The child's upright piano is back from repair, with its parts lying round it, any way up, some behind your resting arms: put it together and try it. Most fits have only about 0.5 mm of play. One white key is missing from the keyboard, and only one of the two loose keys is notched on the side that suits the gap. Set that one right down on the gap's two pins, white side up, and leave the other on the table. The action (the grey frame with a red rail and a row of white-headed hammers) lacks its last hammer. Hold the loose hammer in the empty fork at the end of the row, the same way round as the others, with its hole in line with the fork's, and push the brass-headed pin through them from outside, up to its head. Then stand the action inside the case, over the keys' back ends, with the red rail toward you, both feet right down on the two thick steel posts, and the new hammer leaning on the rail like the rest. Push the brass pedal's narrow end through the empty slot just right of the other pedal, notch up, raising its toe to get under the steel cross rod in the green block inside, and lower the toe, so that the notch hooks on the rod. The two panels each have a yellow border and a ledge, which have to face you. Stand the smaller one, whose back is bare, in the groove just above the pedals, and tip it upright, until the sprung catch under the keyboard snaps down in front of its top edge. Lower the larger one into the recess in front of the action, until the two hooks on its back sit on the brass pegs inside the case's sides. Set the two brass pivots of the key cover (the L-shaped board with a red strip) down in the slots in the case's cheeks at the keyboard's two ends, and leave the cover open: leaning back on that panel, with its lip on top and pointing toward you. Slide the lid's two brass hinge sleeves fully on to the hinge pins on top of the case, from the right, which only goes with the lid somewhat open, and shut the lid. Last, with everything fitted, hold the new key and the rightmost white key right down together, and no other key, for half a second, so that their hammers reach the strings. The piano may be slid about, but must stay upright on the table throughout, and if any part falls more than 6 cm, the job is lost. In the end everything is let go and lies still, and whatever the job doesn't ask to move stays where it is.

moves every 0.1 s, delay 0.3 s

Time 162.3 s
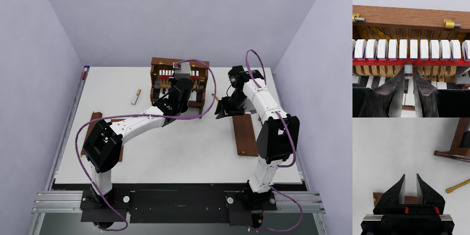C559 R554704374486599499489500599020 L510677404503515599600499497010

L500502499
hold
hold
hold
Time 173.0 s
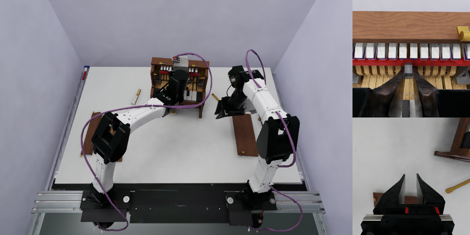C559 R554704374486599499489500599020 L510684417510520598599499490010

L503507500
L500508502
L498508503
L498508503
L500508503
L501508502
L501508502
L501508501
L501508502
L501508501
L501508501
L501505501
L500505500
L500504500
L500502499
hold
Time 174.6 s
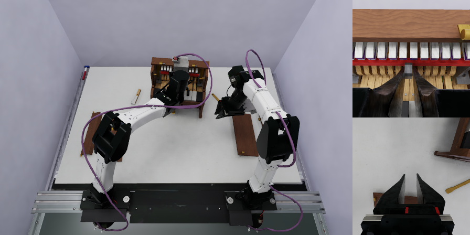C559 R554704374486599499489500599020 L510686418510520598599500490010

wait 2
L502501498
L503502497
L501502498
L497503501
L496504501
L496504501
L500505498
L503506497
L503506497
L502507497
L499508499
L497508500
L496509500
L496509501
L499510499500500500491
L503510497
L503510497
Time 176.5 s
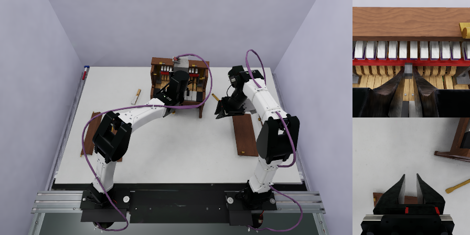C559 R554704374486599499489500599020 L510686418510520597600500490010

L501509498
L500509498
L500509498
L500508498
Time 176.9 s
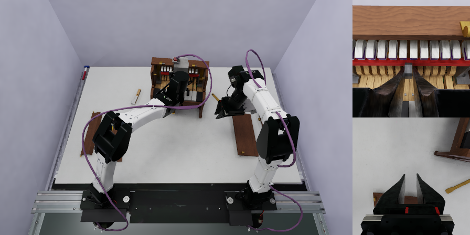C559 R554704374486599499489500599020 L510687418510520598600500490010

L500505499
L500503499
L500502499
L500502499
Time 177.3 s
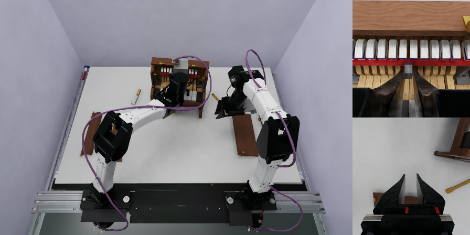C559 R554704374486599499489500599020 L510688418510520598600499490010

L500502499
hold
L500502499
L500502499
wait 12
L500501499500500500521
L500501499500500500521
L500501499500500500519
hold
L499502501
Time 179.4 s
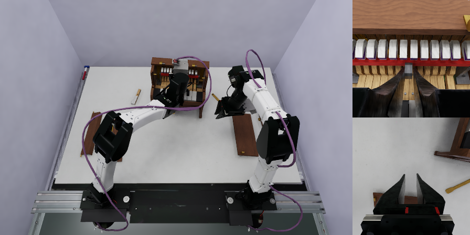C559 R554704374486599499488500599020 L510688418509519598600499491019

L500502501
hold
L499500500
L499499499
L498497493
L498493487
L497487481
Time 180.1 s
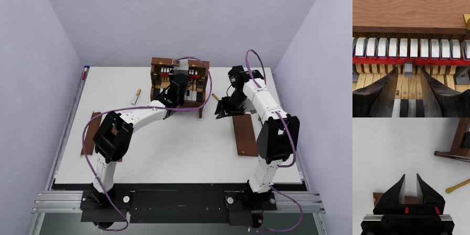C559 R554704374486599499488500599020 L510689417508519598600499492030

L499477477
L499468476503501498500
L498468480503500498500
L495475484
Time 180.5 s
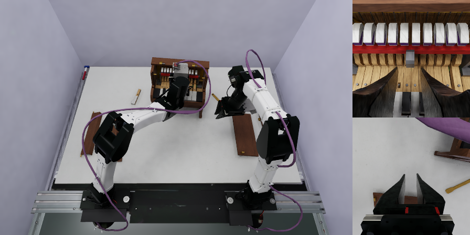C559 R554704374486599499488500599020 L510693415509522597600502491030

L494483486
L494488486
L495487485
L496484485
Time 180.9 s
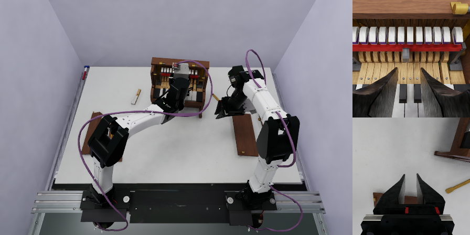C559 R554704374486599499488500599020 L511687410511519598599500489030

L495483487
L495483488
L495485491
L495488492
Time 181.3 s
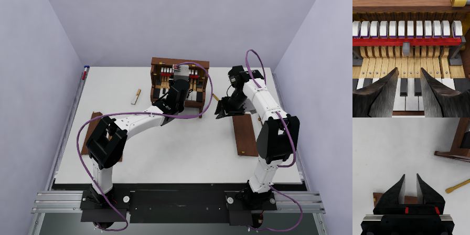C559 R554704374486599499488500599020 L511687408510520597599501489030

L495489493
L495489493
L496488493
L496487493
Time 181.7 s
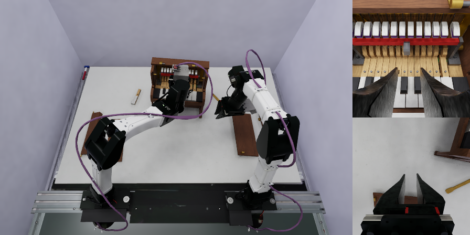C559 R554704374486599499488500599020 L510686407510520598599500490030

L496488494
L497492496
L499498499
L500504500
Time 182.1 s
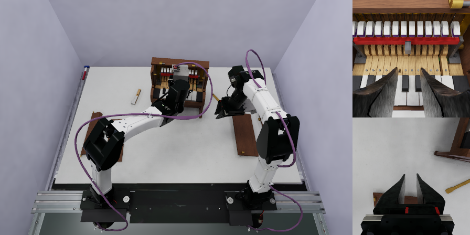C559 R554704374486599499488500599020 L510684406510520598599500490030

L501506501
L501505501
L502504501
L502504501
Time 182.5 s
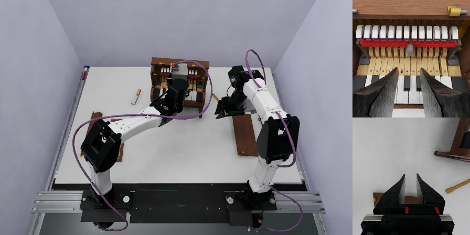C559 R554704374486599499488500599020 L509681405509519598600500491030

L502504501
L502504501
L501504501
L501503501
L501503501
L501503501
L501503501
L501503501
L501503501
L501502501
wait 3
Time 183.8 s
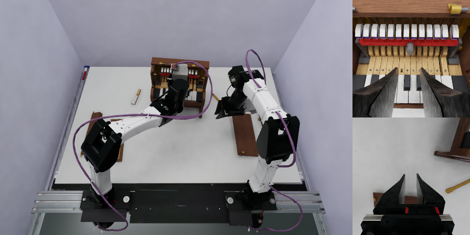C559 R554704374486599499488500599020 L509682405509519598600500490030

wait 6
R500500501501500500516 L501499500
R500500501501499500515 L502499499
R501501503501498499511 L505499495502501500500
R501502505502496499500 L508500491503501501500
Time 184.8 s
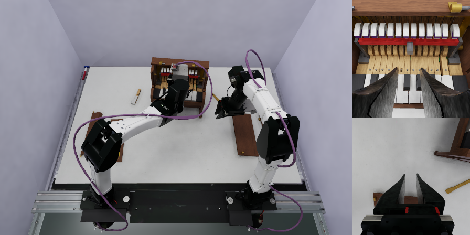C559 R554704374486599499488500599022 L509683405509520598600500490030

R502504508503492498500 L516502482505502503500
R502505512505488498500 L520503475507502506500
R503507517506485497500 L524503471509501506500
R504510521507483496500 L526503470509499506500
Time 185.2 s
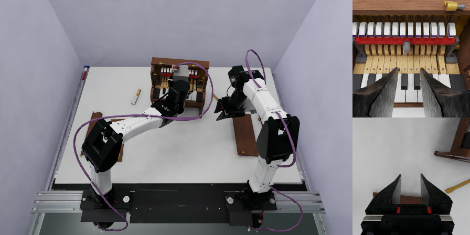C559 R554704374486599499487499599035 L511683404511519598599500489030

R505511520507484496500 L521502477508498504500
R506512519507483495500 L522506480507496502500
R507511520507483495500 L522509482505495501500
R507510522508483495500 L525511481504495500500
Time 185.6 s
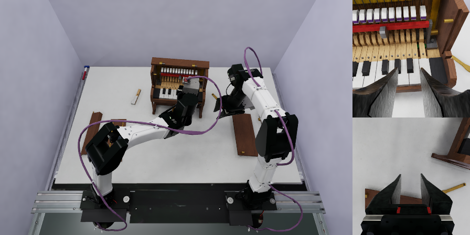C559 R554705376486599501476495597035 L521685394515513598599504484030

R507511523508482495500 L529511479504496499500
R507512523508481495500 L531505480504495497500
R508511523508482495500 L531499482505495495500
R508512525509480494500 L531497483505495494500
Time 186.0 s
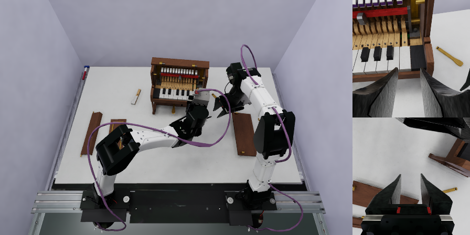C559 R554707380488599504461491592035 L530691387515510598599506484030

R509513526510478494500 L531500482504495494500
R508511523509482494500 L522499487503495495500
R508511525509481494500 L518498489503495496500
R509512527510479494500 L513496492502495496500
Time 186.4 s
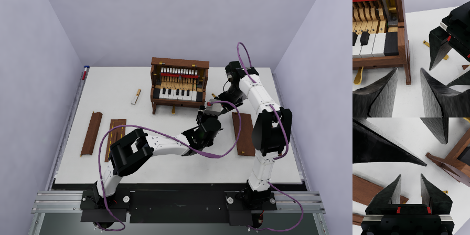C559 R555709384489599508446487583035 L541696380514507599599505485030

R509513531511476494500 L509493496502496496500
R510515532512474494500 L507493497502497497500
R510515533512474493500 L503493498501497498500
R510514534513473493500 L501493500501497498500
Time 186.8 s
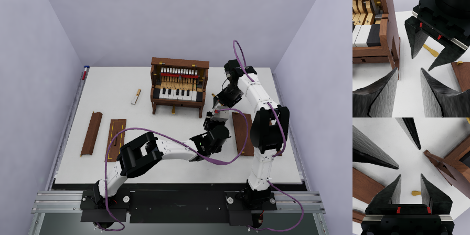C559 R555711388490599513431484571035 L548698376513504599599503487030

R509513535514473493500 L501493500
R509513535514473494500 L501494500
R509512535514473494500 L501494500
R509512536514473494500 L501495500
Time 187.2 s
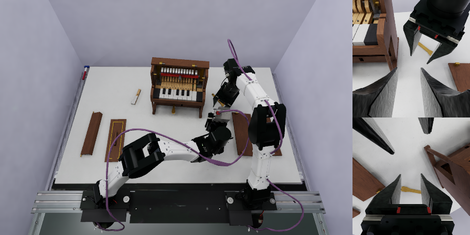C559 R557715394489598519416481551035 L549698375512504599599502488030

R507512536514473494500 L500497500
R506512536514472495500
R506512536514472495500
R505512536514472495500
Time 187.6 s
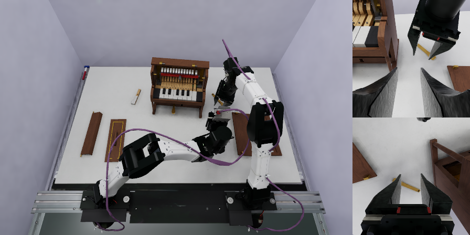C559 R559718401488596525406481528035 L549696375510503599599500490030

R505511536514472496500
R503511537514472496500
R503511537514472496500
R503511537514472497500
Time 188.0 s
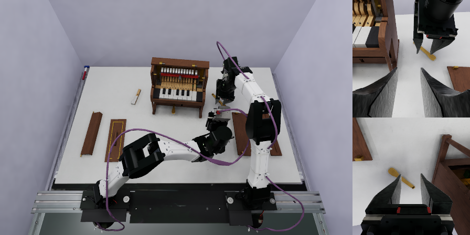C559 R560722407486594530401485502035 L549696375510502599600500490030

R502510535513473497500
R502509533513475497500
R501507529512479498500
R500505526511481499500
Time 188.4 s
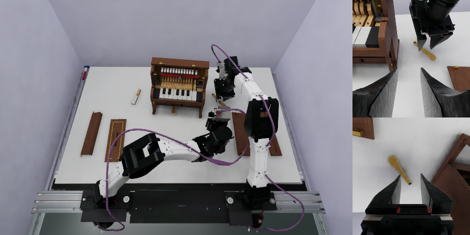C559 R562726413482592534403489477035 L549696375510503599600500490030

R499504524510484500500
R499504524509485500500
R499505522508488500500
R499505521508488500500
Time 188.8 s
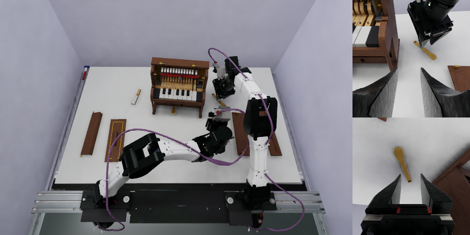C559 R563728417478591536409494459035 L549696375510503599600501490030

R499505520507489500500
R499504519507491501500
R499502518506493501500
R499502514505495501500
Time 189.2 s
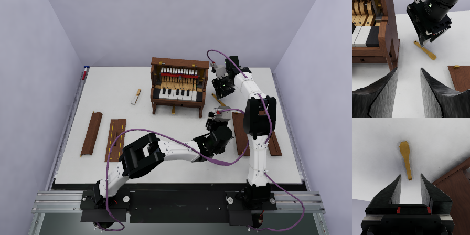C559 R563729420475590537414497449035 L549696375510503599600501490030

R498502513505496502500
R498502511504497502500
R498502511504497502500
R499502510503498502500
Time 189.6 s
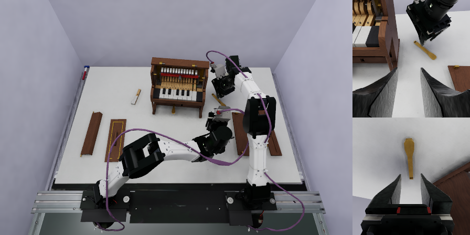C559 R563729422474589538417499445035 L549696375510503599600501490030

R499502508
R499500505
R499498502
R499498501
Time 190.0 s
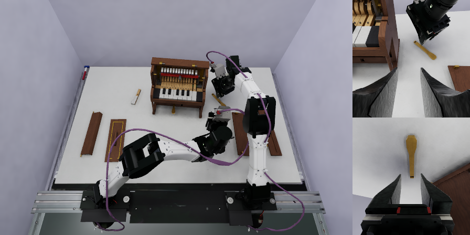C559 R563730424472588539418499443035 L549696375510503599600501490030

R499498500
R500498500
hold
hold
